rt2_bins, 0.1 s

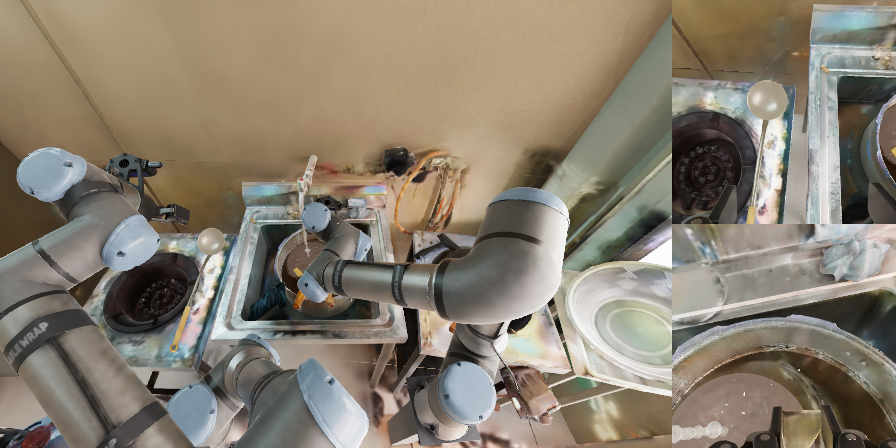R 527 -26 142, 47 -13 -87, -27 -96 0, 30. L 376 375 428, 48 2 -88, 1 -100 -2, 88. Camera -112 -6 951, 65 -4 -76, -7 -100 -1

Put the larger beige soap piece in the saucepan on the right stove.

0 132 96 125 128 128 120 255 128 128 128 128 128 128 0
